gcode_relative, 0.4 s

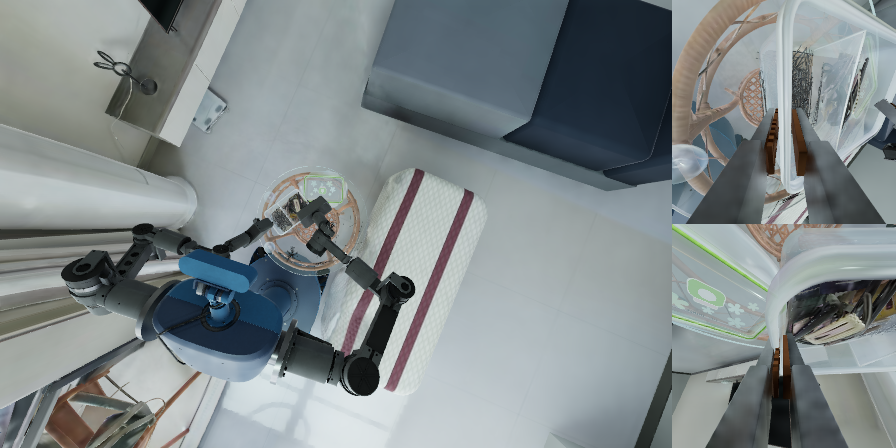R 446 -45 92, 31 47 -83, -82 58 3, 2. L 300 81 87, 46 -25 -85, 70 -49 52, 9. Camera 359 -211 1168, 3 1 -100, 32 -95 0

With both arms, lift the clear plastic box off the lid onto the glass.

T1 G91 G1 X-17.0 Y12.1 Z-3.3 A0.0 B-0.1 C0.5 S0.0
T2 G91 G1 X-18.8 Y10.0 Z-3.3 A0.0 B-0.1 C0.7 S3.6
